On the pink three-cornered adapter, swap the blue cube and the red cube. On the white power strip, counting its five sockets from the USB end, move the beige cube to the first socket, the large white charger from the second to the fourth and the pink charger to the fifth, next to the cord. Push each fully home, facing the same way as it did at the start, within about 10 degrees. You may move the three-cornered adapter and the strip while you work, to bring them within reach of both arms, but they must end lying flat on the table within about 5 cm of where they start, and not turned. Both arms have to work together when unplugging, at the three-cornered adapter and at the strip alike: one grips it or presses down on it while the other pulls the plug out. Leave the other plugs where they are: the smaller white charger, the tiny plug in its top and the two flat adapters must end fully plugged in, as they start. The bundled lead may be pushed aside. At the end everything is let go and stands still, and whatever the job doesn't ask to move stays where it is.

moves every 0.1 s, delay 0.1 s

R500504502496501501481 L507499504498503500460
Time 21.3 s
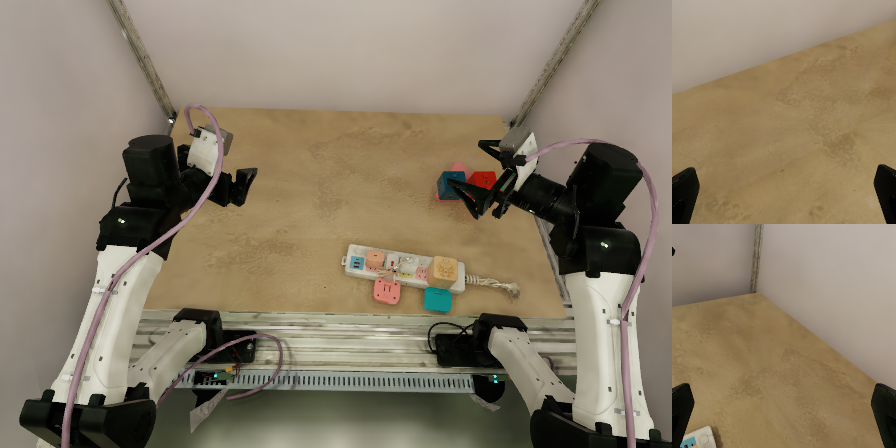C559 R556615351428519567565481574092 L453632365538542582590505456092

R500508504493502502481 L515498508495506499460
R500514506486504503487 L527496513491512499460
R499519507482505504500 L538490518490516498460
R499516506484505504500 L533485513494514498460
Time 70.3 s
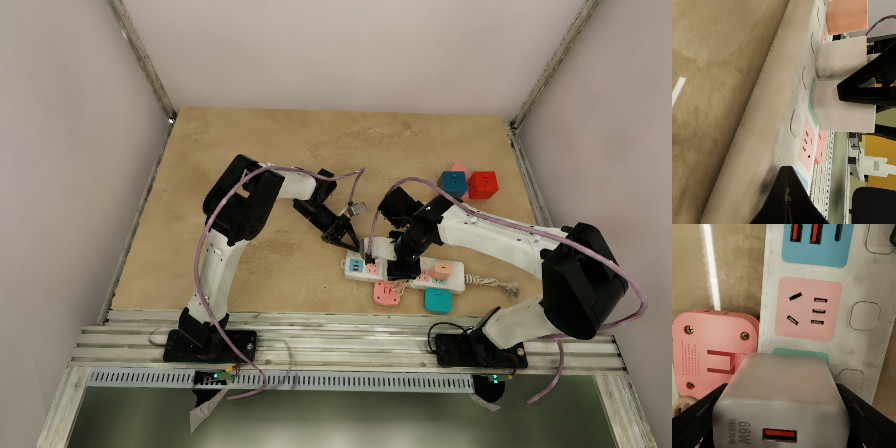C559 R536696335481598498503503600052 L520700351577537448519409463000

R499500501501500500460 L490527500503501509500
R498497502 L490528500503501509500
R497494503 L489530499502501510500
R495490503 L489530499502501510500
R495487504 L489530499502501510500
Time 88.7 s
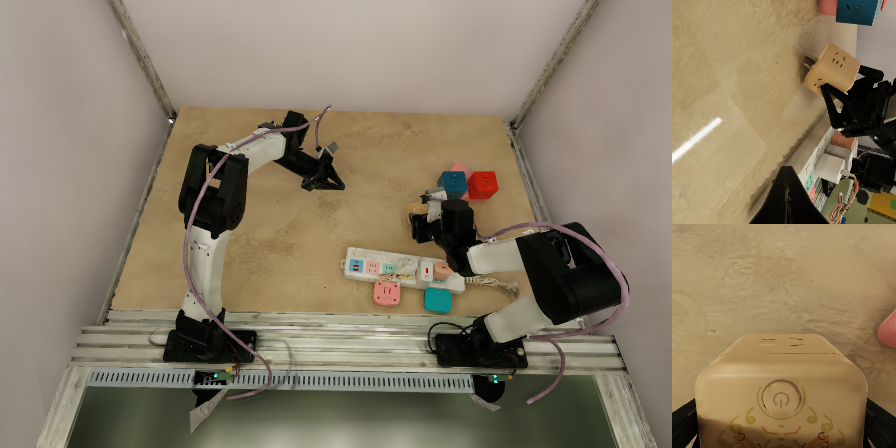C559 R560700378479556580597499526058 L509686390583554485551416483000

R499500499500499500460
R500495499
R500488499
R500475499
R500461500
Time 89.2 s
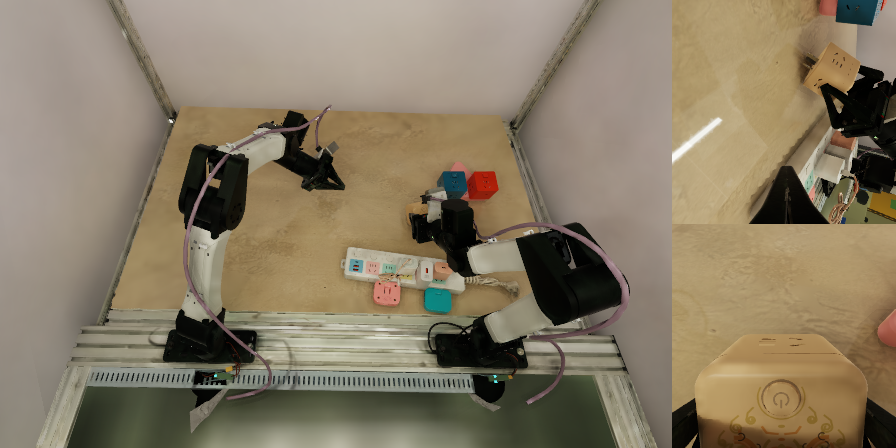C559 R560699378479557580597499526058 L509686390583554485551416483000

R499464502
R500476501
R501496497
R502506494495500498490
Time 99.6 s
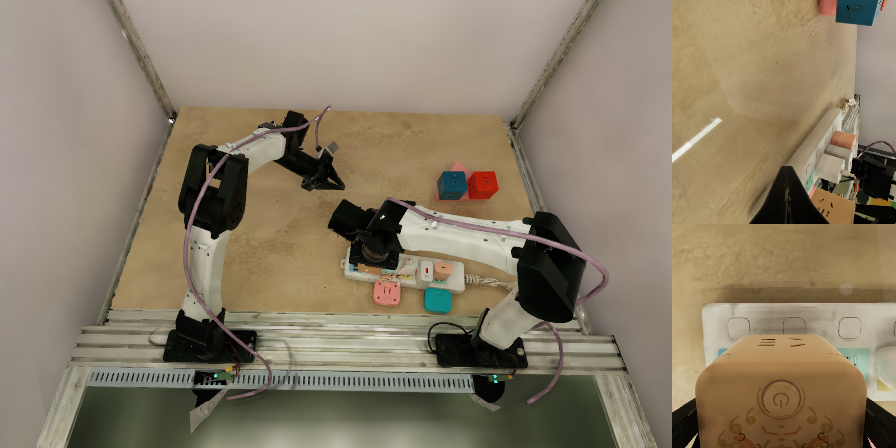C559 R524690340504596528599499486058 L509686390583554485551416483000

R507517496
R506516496
R506519496
R506522496
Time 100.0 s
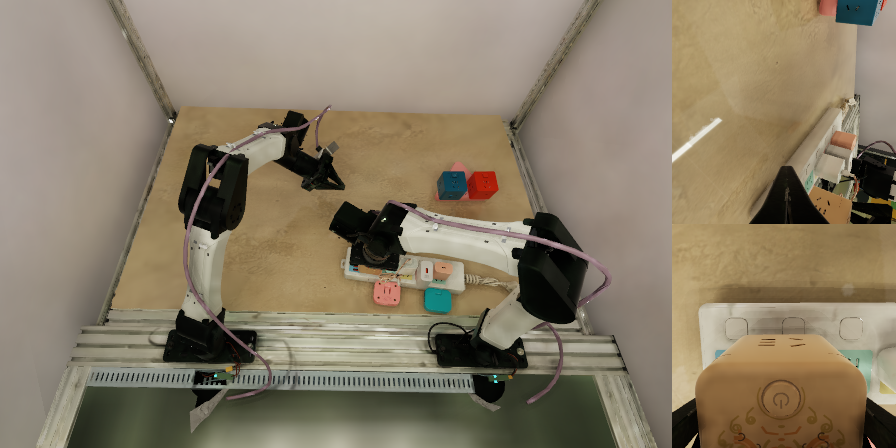C559 R525691340504596528599501486058 L509686390583554485551416483000

R506524496
R506524496498500498490
R506524496497500497490
R506524495497500497490
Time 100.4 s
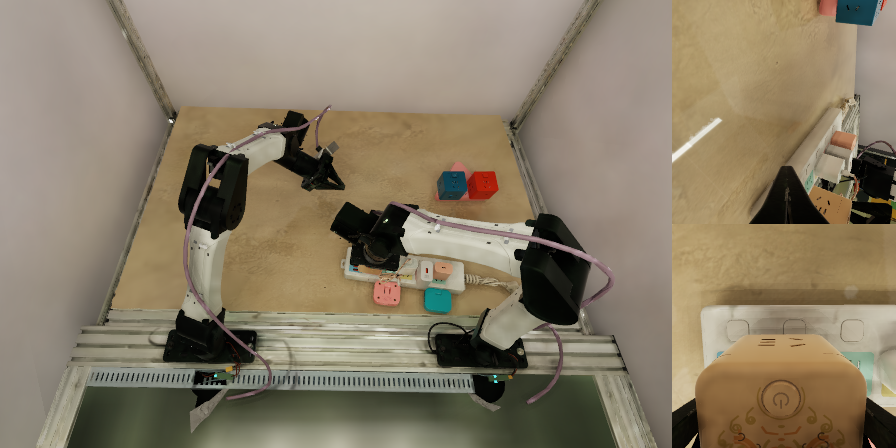C559 R525691340502595530599502486058 L509686390583554485551416483000

R506524495496500497490
R506524495496500497490
R506524494496500497490
R506524494496500496490
R506524494496500497490
R507524494496500497490
R507524494496500496490
R507524494496500496490
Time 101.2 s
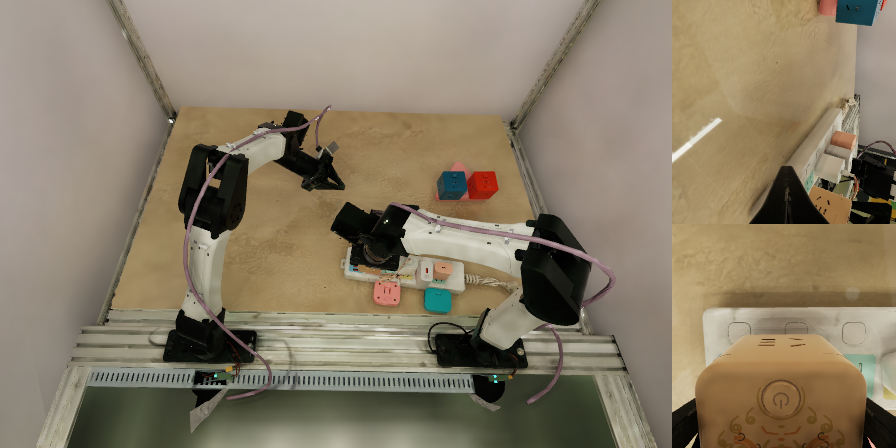C559 R525691341502595531599503486058 L509686390583554485551416483000

R507524494495500496490
R507524494495500496490
R507524493495500496490
R507524494495500496490
R500500500500500500490
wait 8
R501492500
R501483500
R505482498497500497490
R508483497495500495490
R512489495494500494490
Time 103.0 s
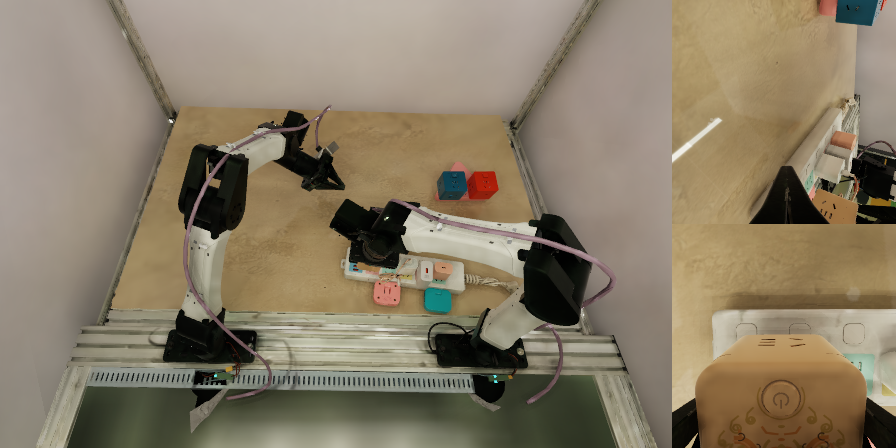C559 R524688341502595531599503486058 L509686390583554485551416483000

R512499493494500494490
R510506492495500495490
R506507493496499497490
R504508494496499498490
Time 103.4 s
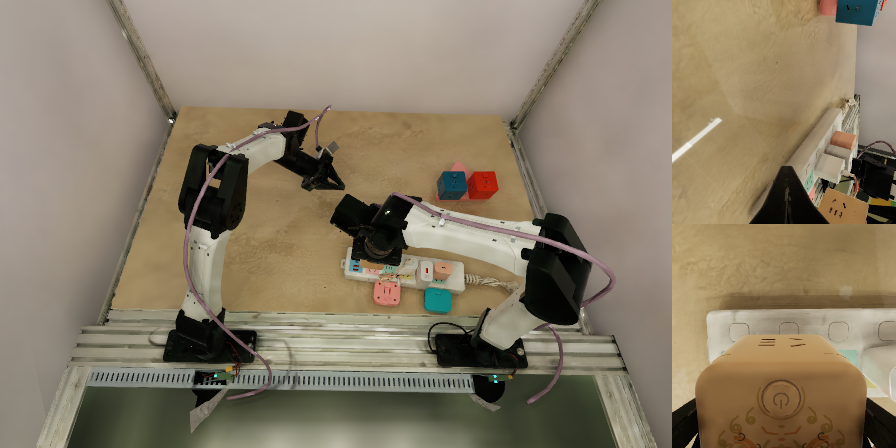C559 R526686341505596529599500485058 L509686390583554485551416483000

R504510494496499498490
R504510494496499498490
R504510494496499498490
R504509494496499498490
R504509494496500498490
R504508494497500498490
R503505496
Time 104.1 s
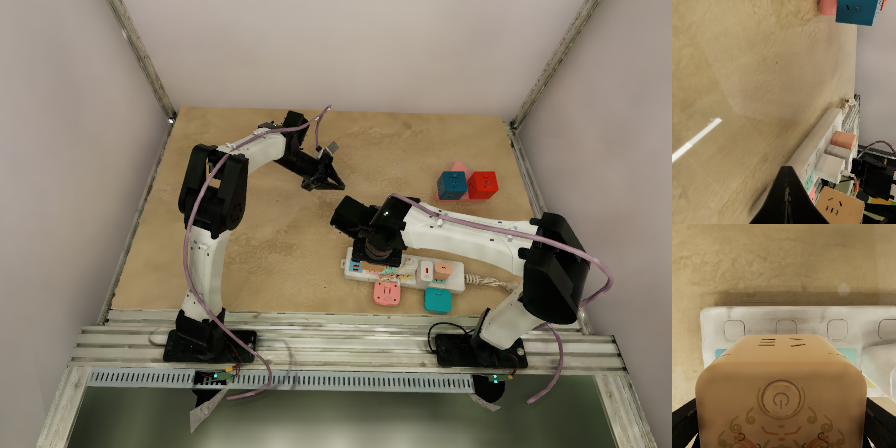C559 R526688341506596528599498486058 L509686390583554485551416483000

R502502497
hold
hold
hold
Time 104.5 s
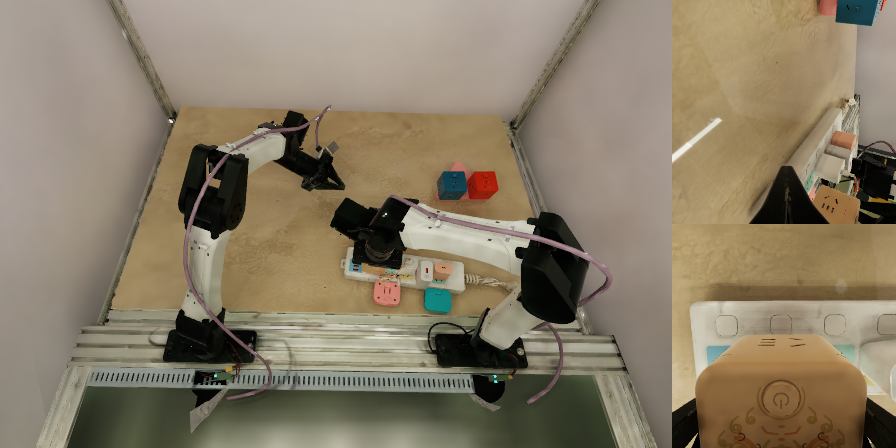C559 R527689340507596526599497486058 L509686390583554485551416483000

R500500499
R499502499
R499503499
R499505499
R499504500
R499503501
R498502501
R498501501
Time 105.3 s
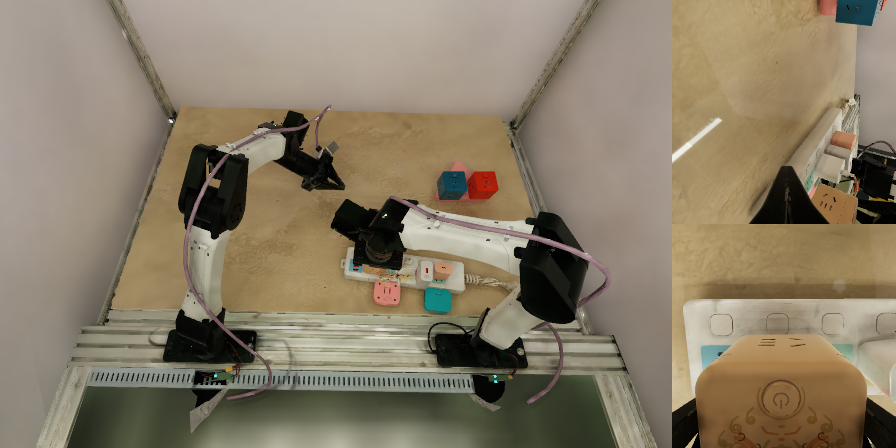C559 R527690339507596526599496486058 L509686390583554485551416483000

R498501501
R499501501
R499501501
hold
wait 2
